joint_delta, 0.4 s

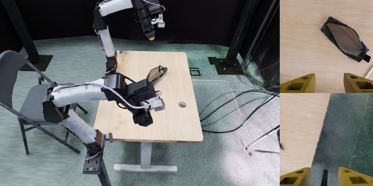R joints 4 67 77 -71 -6 -9, 259 -272 263, 47 15 -87, 27 -96 -2, 30. L joints 2 80 97 -88 2 -9, 272 316 290, 33 -2 -94, 17 -98 8, 31. Camera 241 -775 953, -2 68 -73, 100 4 0

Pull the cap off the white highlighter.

R621445407585509539499 L444532512463494363499
